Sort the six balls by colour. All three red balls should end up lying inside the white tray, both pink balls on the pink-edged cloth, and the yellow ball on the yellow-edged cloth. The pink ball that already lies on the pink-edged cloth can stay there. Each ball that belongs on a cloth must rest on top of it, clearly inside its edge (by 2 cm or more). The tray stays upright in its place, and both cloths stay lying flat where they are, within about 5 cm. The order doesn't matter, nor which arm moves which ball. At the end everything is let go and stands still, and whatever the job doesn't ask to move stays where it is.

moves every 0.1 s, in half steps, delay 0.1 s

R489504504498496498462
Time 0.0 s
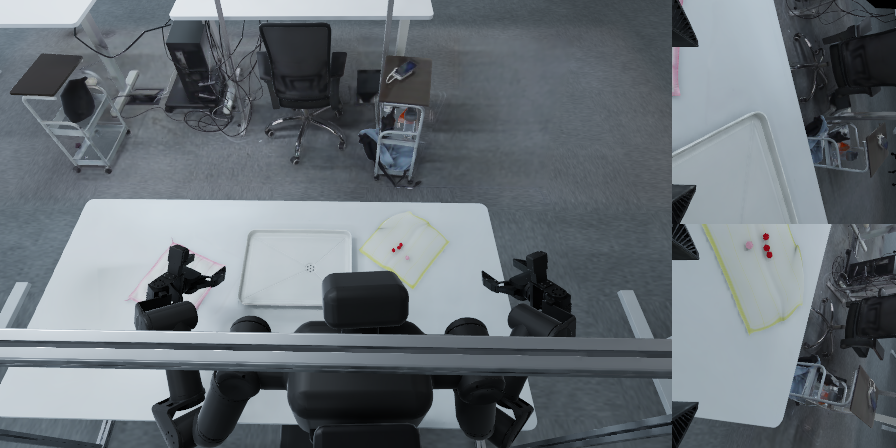C557 R618774388469557576593500537108e587766279 L398773392529558576592504462108e415759274

R479508510495494495462
R474510511493492493467
R472510511495492493483e531486490
R474510511495492495500e532486488
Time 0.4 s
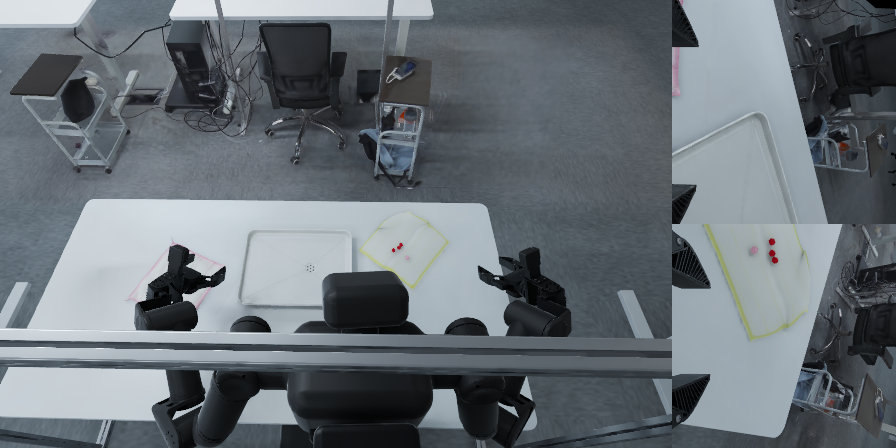C557 R614775391468561573591498541070e589765279 L398773392529558576592504462108e415759274

R475512507493490493500
R474510511493490493500
R474510513493492493500
R474508513495492493500
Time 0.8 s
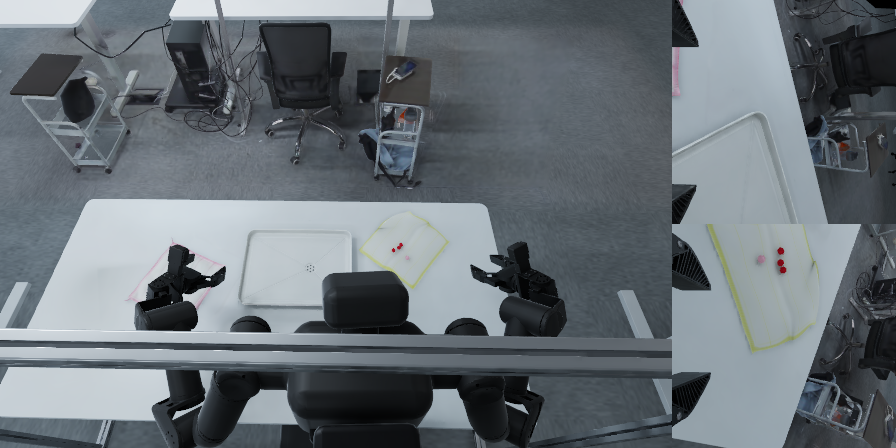C557 R609778393467566567588497547070e594762279 L398773392529558576592504462108e415759274

R474506513495492495500
R474508513495492495500
R474508513495492493500
R474508511495492493500
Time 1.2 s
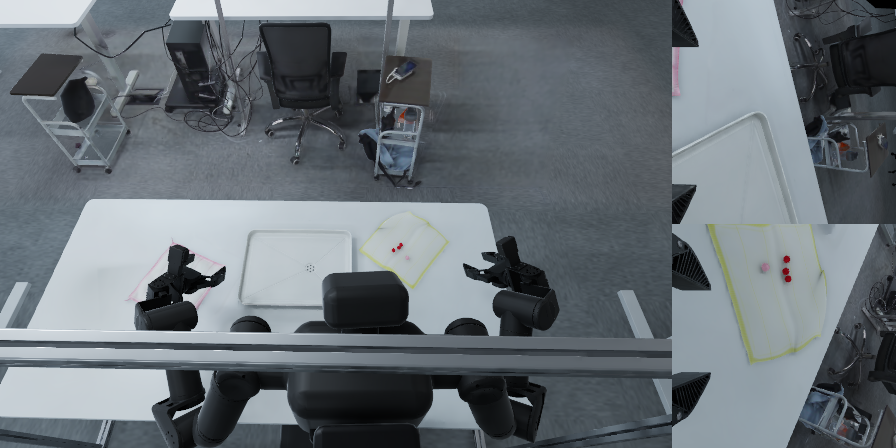C557 R604780395466570563586495551070e598761281 L398773392529558576592504462108e415759274

R472506513495490495500
R474508513495490495500
R476510512495492493500
R474510511493492493500
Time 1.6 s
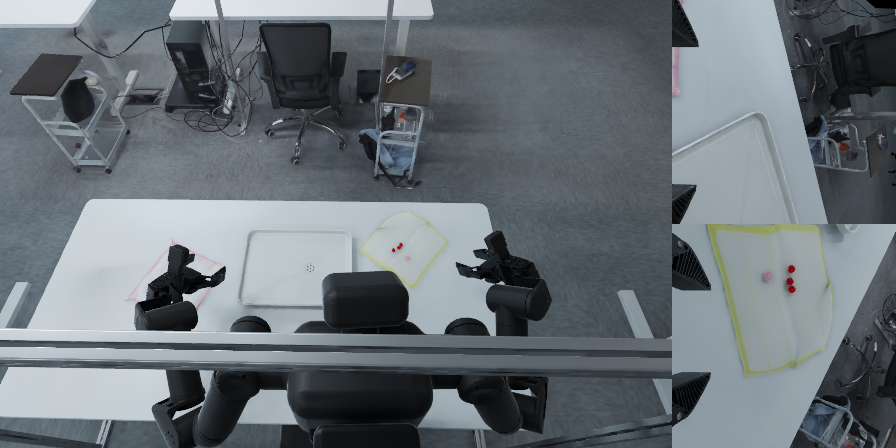C557 R599781397465574558582494557070e601760285 L398773392529558576592504462108e415759274

R474508513493492495500
R474508513495492495500
R475510511495492493500
R476510512495492495500
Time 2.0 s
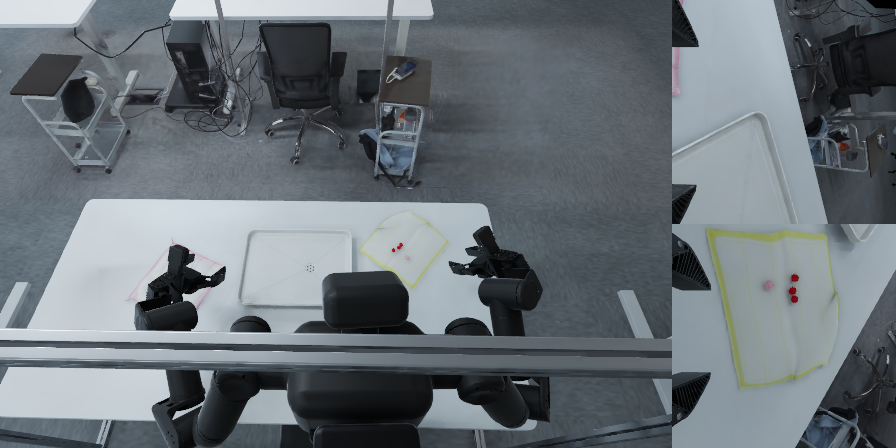C557 R594783400465578553579493562070e605758289 L398773392529558576592504462108e415759274

R476510512495494495500
R476510512497494494500
R474508513497494496500
R474510513495494497500
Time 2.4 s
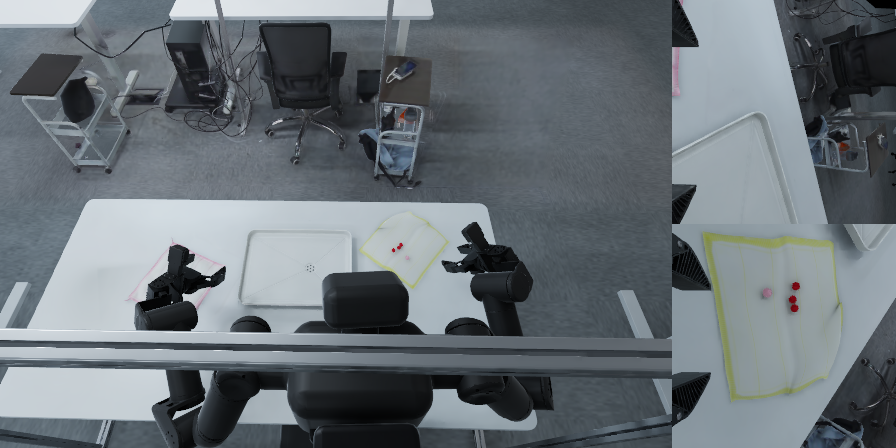C557 R589785402465580549576493565070e607757293 L398773392529558576592504462108e415759274

R476510514495494495500
R476510514497496494500
R481506509497496496500
R479506508495494497500
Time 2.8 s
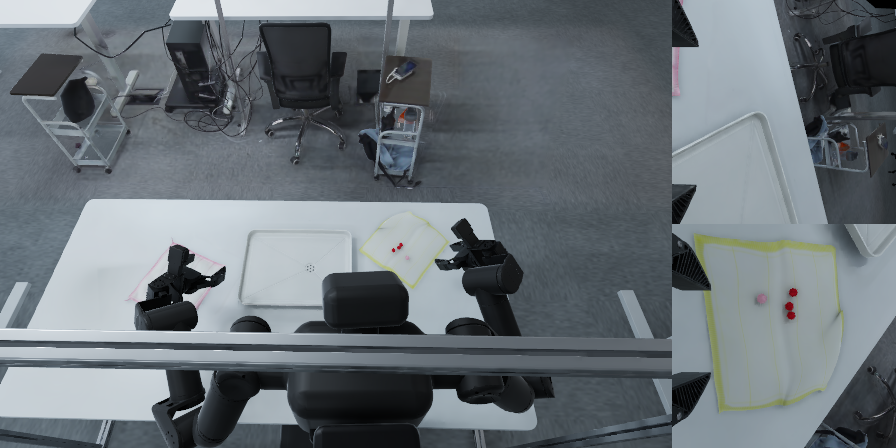C557 R584787404466582546573492568070e608756299 L398773392529558576592504462108e415759274

R480508512495494495500
R476510512495492493500
R476510512495492493500
R476508512495492495500
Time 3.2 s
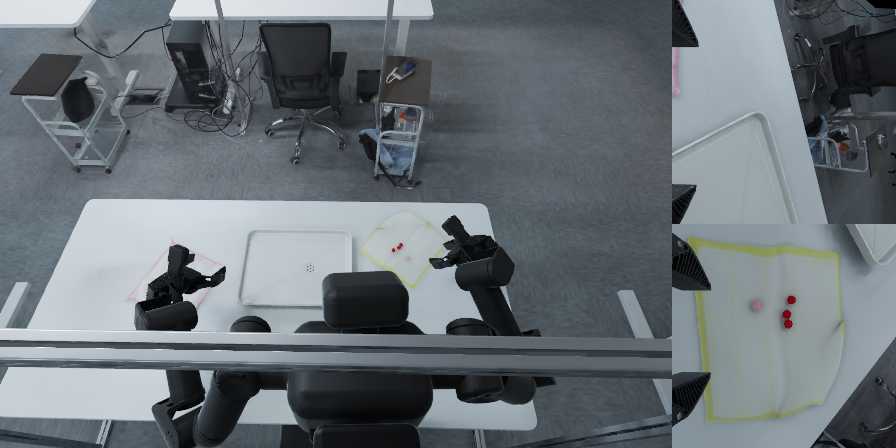C557 R579789407468585541569492572070e609754304 L398773392529558576592504462108e415759274

R476508512493492495500
R476510512493492493500
R476508512495492493500
R475508511495492495500
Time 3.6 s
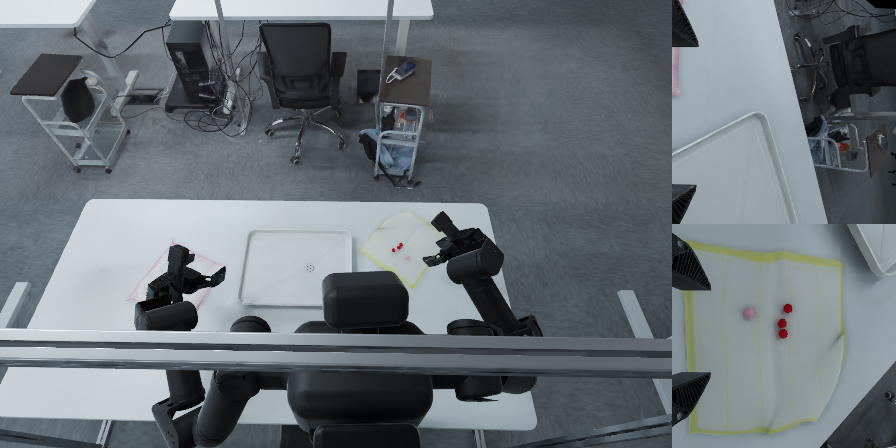C557 R574791409469588535565493576070e610752311 L398773392529558576592504462108e415759274

R478508512495492495500
R478510512495492493500
R476510512495492493500e484498535
R474508513493492493500e482500534
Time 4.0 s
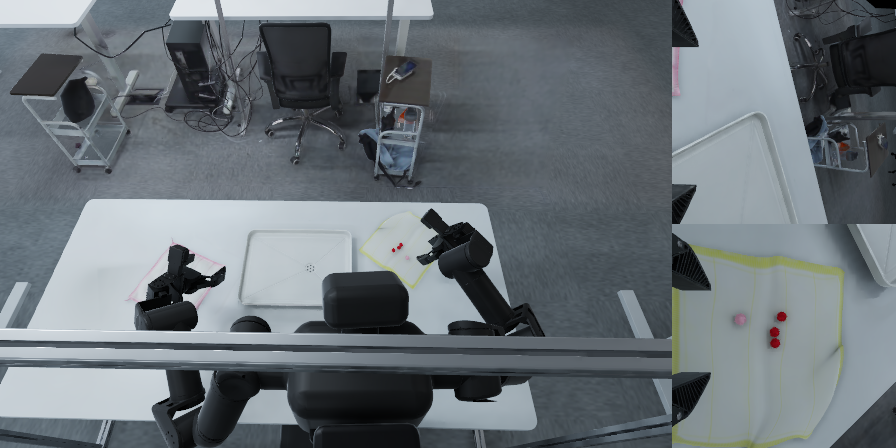C557 R570792411471591531560492579070e609750318 L398773392529558576592504462108e415759274

R470510512493490495500
R474508513495492495500
R476510512495492495500
R474510513495492495500
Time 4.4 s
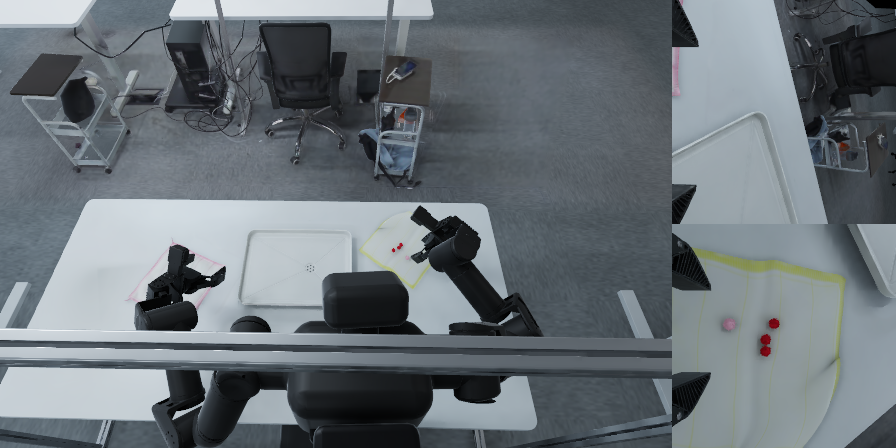C557 R565795413473593525555494583070e606749325 L398773392529558576592504462108e415759274

R474508513495492495500
R472508513495492493500
R474508513495492493500
R474508513493492495500
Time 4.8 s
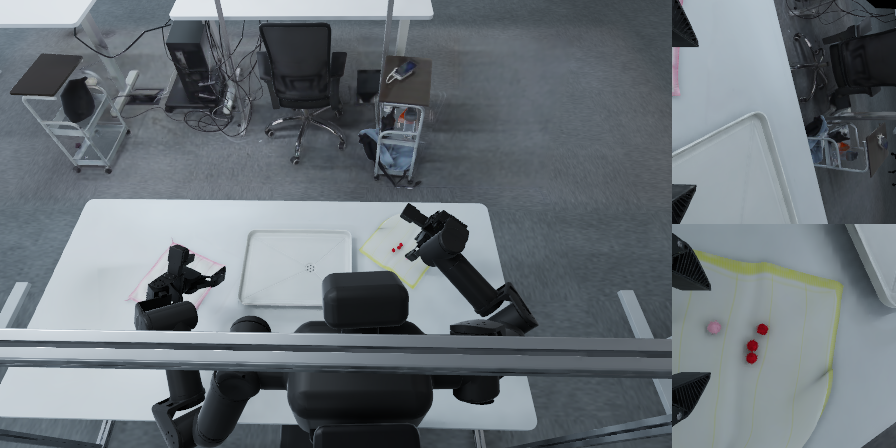C557 R560797416476595519551495586070e603747331 L398773392529558576592504462108e415759274

R474510513495492495500
R474510513495492495500
R475508509495492495500
R479506510495494495500
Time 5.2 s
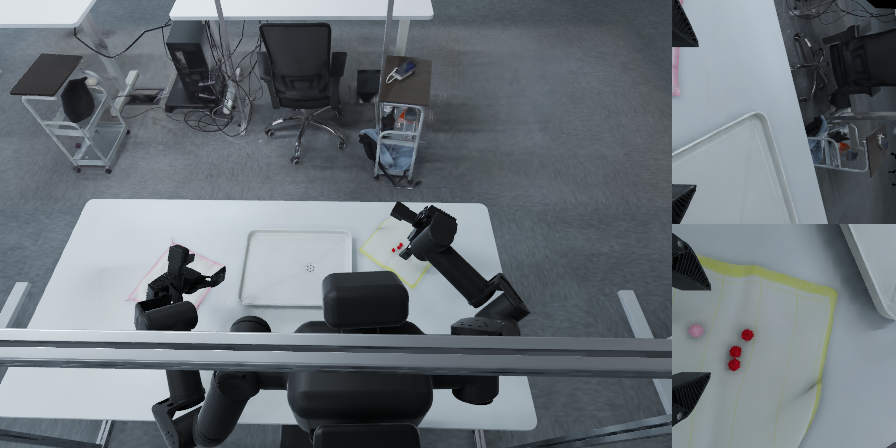C557 R555799418479597514546497589070e599746337 L398773392529558576592504462108e415759274

R483506509495494497500
R485506509497494496500e494482523
R485506507497494496500e496482523
R491504508497496494500
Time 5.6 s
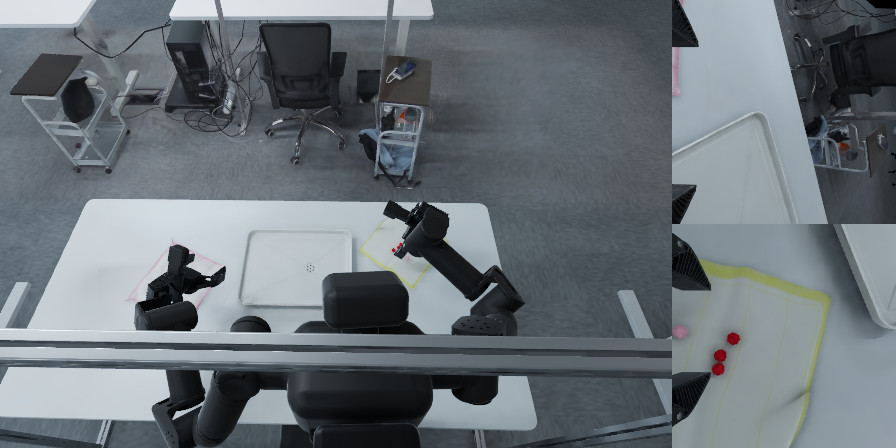C557 R552800419481597511542498591070e597743341 L398773392529558576592504462108e415759274

R489504506497496494500
R487504504495494497500
R489504506498496498500
R491504506498498498500
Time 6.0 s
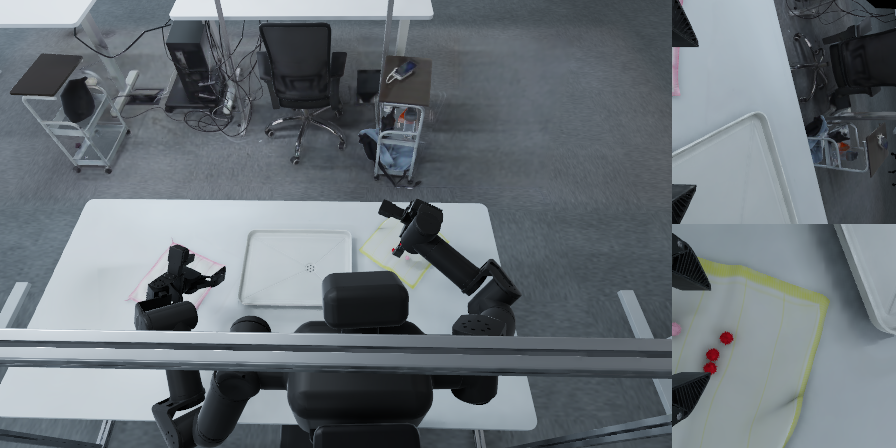C557 R550801421483598508539499592070e595741344 L398773392529558576592504462108e415759274

R490504502497496496500
R491504504497496496500
R491504504
R492504503e500486512
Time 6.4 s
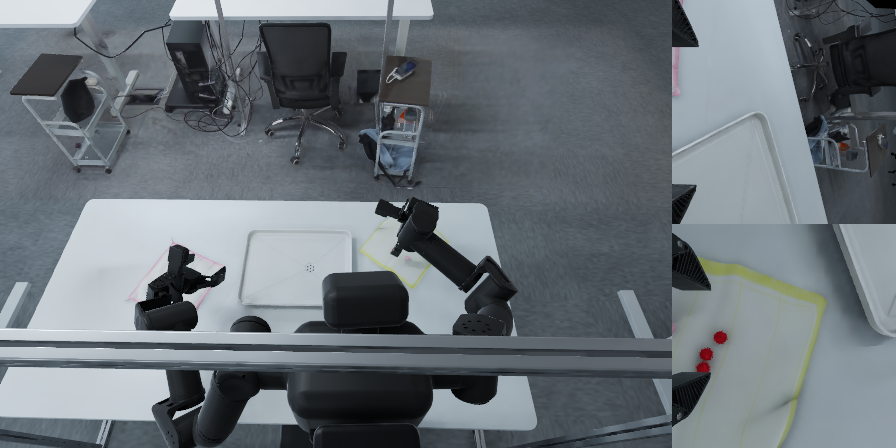C557 R549802421485599506538500593070e593740346 L398773392529558576592504462108e415759274

R492504503e502486510
R497502507
R494504503
R490506502
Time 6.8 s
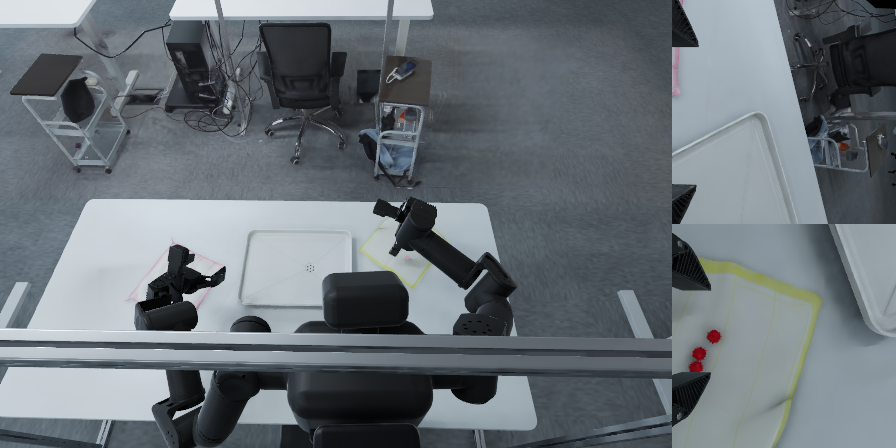C557 R547802422485599506537500593070e593739347 L398773392529558576592504462108e415759274

R491506504
R494504501
hold
hold
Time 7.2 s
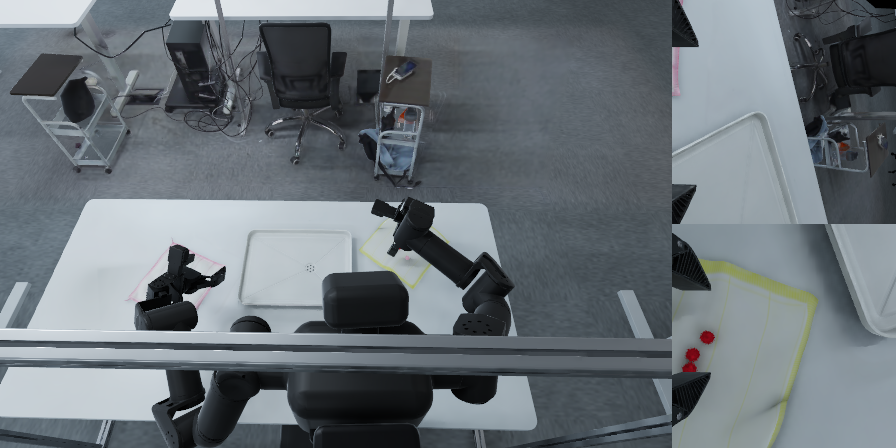C557 R546803422485599506538500593070e592740347 L398773392529558576592504462108e415759274

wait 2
R498512500500498500460
R498524500500498500460
R500522498498500500465
R500522498498500500483
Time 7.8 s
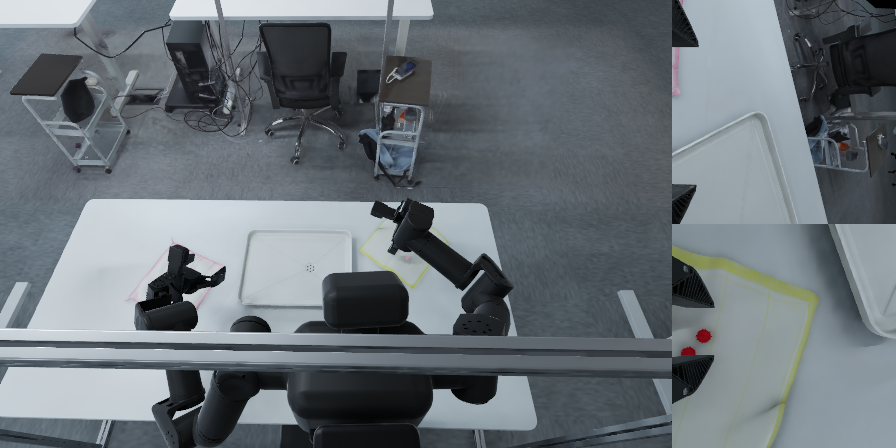C557 R546806423485599506537500593032e591741347 L398773392529558576592504462108e415759274

R498526500500500500493
R499520496
R499516496
R500516500
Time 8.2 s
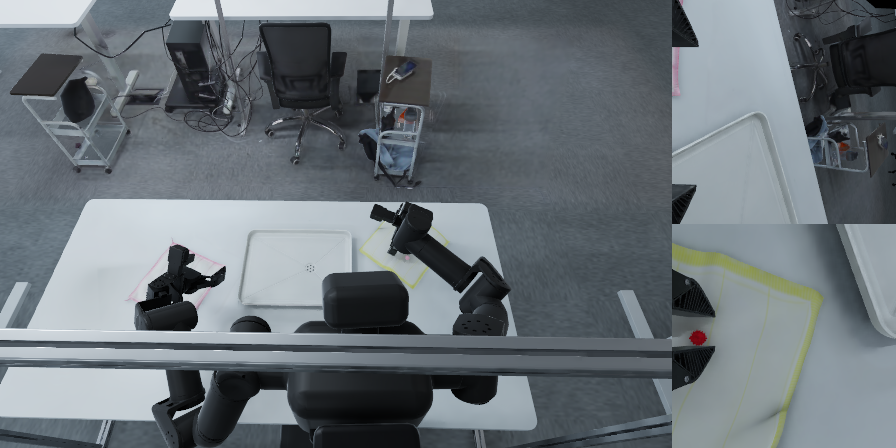C557 R546810423485599506537500593026e590742346 L398773392529558576592504462108e415759274

R500512498498502500482
R500504498498502500482
R498500500500500500487
hold
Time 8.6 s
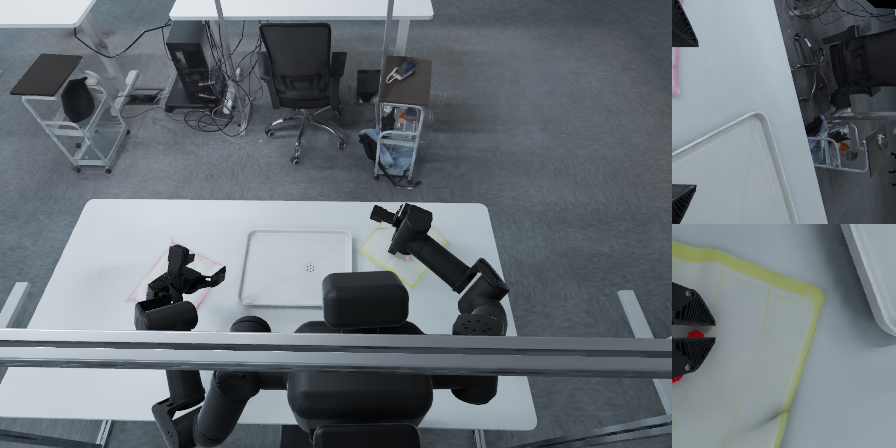C557 R546811423485599506537500593008e589743346 L398773392529558576592504462108e415759274

hold
hold
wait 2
R500492500
R500484500
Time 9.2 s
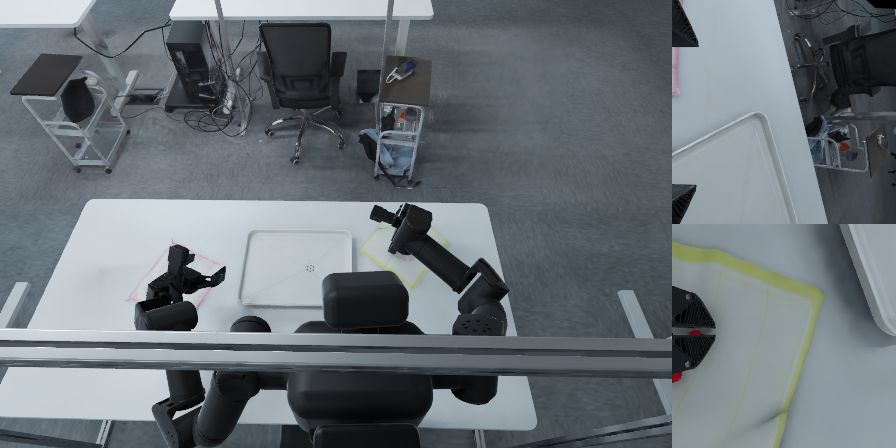C557 R546811423485599506537500593007e589742346 L398773392529558576592504462108e415759274

R496476499
R492474499
R486474499
R484474499
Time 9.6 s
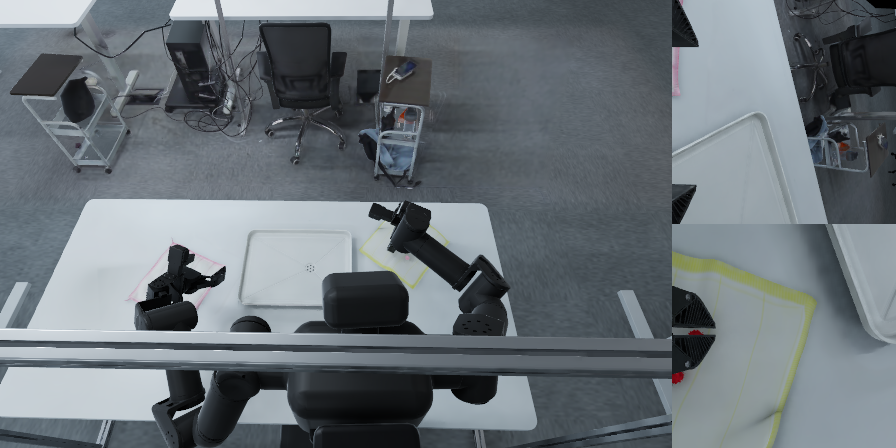C557 R544806422485599506537500593007e590741348 L398773392529558576592504462108e415759274

R481474497
R483474497
R484476499
R490484500
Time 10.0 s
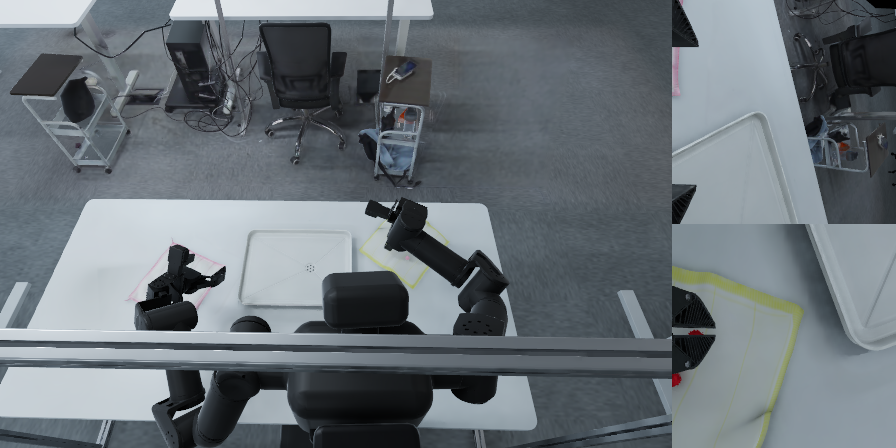C557 R541802421485599506537500593007e589739349 L398773392529558576592504462108e415759274

R496494501
hold
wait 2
R471500497500494502500e485500507
R401498489498476502500e449498521
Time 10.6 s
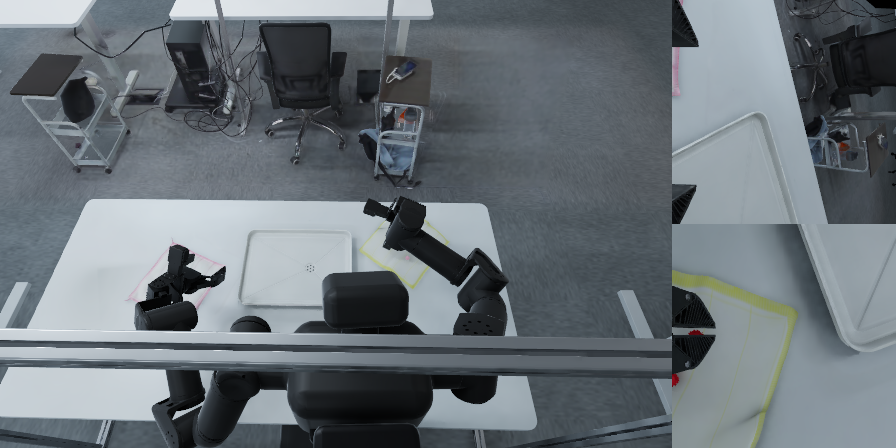C557 R539801421484599506536500593007e585738351 L398773392529558576592504462108e415759274

R323492475498456502500e405492535
R286482461500446500500e381484540
R307476454502450498500e388480530
R374480466502466498500e422482518
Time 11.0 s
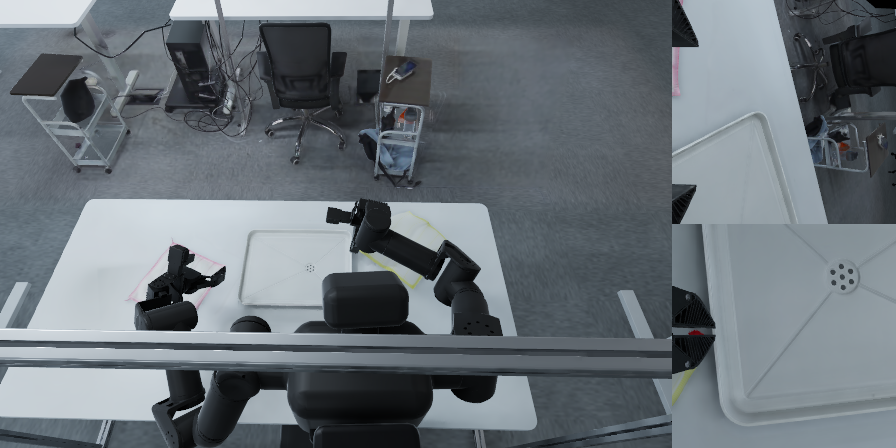C557 R501798414483599500503501600007e570737356 L398773392529558576592504462108e415759274

R451492487502486500500e469492506
R494500499
hold
hold
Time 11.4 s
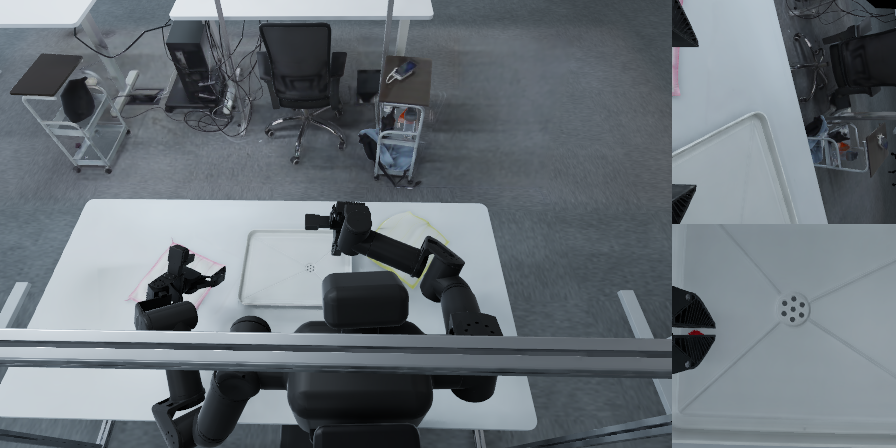C557 R494797413483599499497500600007e563736357 L398773392529558576592504462108e415759274

hold
R498512500
R492522499
R487528496
R485528495
R491518496e495492505
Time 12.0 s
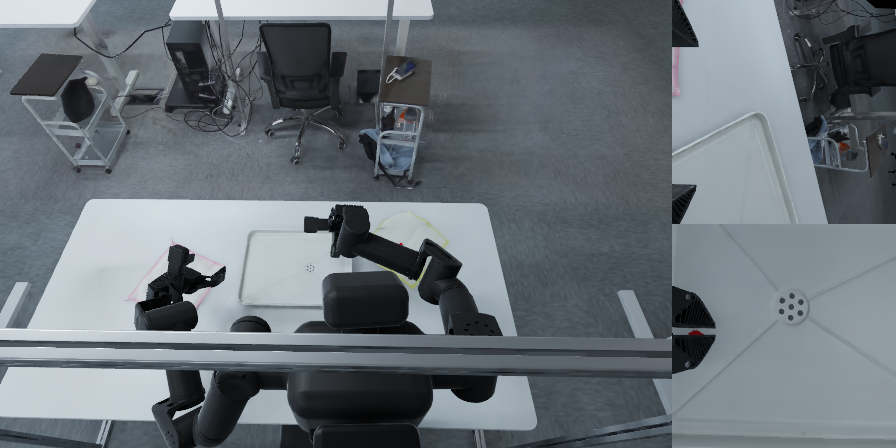C557 R492802413484599500497500600007e562737357 L398773392529558576592504462108e415759274

R493518497e497490507
R499518506
R500516500
R497514496
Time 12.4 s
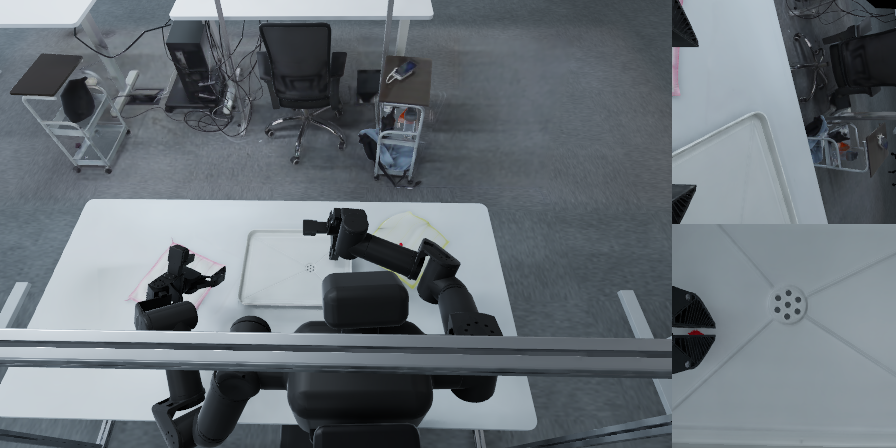C557 R492806412483599499497500600007e561737357 L398773392529558576592504462108e415759274

R498512498
R498508498498500500519
R496502499500500500519
R496500501500500500514
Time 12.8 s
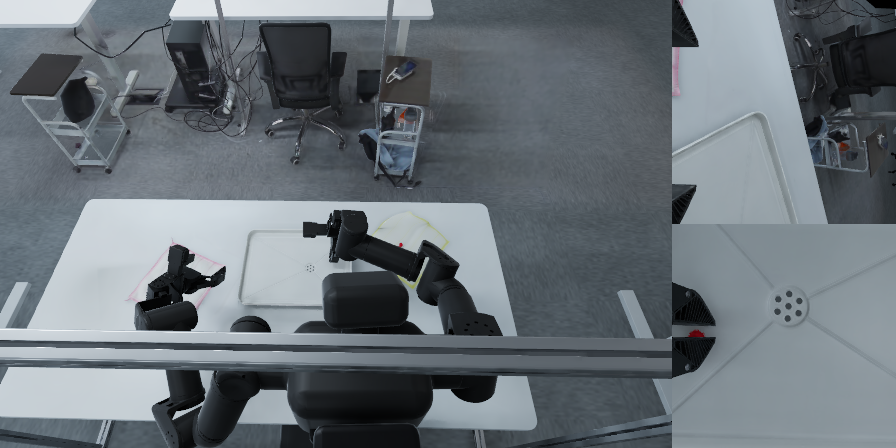C557 R492807412483599499497500600020e561737356 L398773392529558576592504462108e415759274

R498500500500500500505
hold
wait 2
R498486500
R498476500
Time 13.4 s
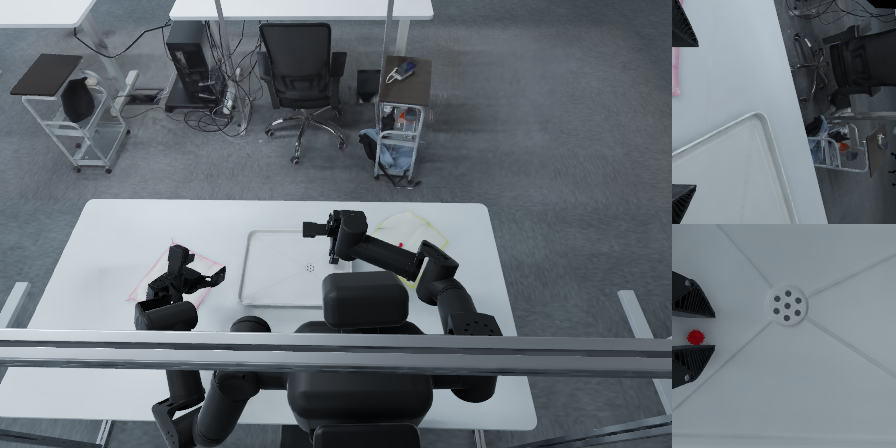C557 R492807412484599499497501600025e561737357 L398773392529558576592504462108e415759274

R498468502
R504468501502500500517e511476516
R507468505502500500517e513474516
R510468508502500498512
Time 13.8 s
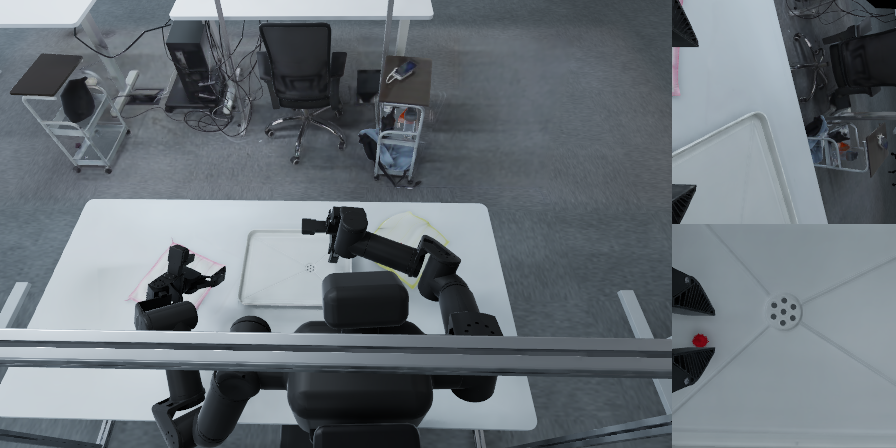C557 R491801412483599499497500600037e562734359 L398773392529558576592504462108e415759274

R509470503
R507470503
R507476503
R505488503
